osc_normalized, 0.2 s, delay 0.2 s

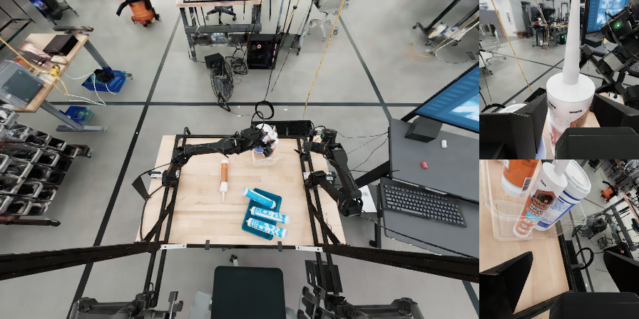R 193 -335 218, 57 61 -55, 78 -20 59, 79. L 162 -155 327, 47 -84 -26, -87 -49 -1, 48. Camera -296 -1 1031, 42 1 -91, 1 -100 -1

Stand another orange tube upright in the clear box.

[0.000, 0.000, 0.000, 0.000, 0.000, 0.000, -1.00, 0.007, 0.003, -0.250, 0.000, 0.000, 0.000, 0.90]
